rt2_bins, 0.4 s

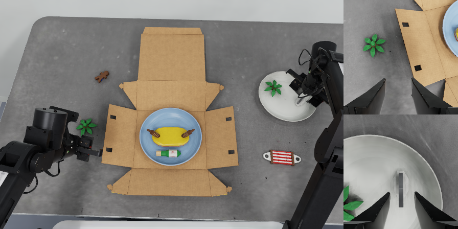R 463 -442 49, 16 -19 -97, -76 -65 0, 30. L 266 235 151, 47 -13 -87, -27 -96 0, 31. Camera -1 -2 848, 45 0 -89, 0 -100 0

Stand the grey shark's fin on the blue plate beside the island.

0 130 126 118 128 128 128 167 128 128 128 128 128 128 163
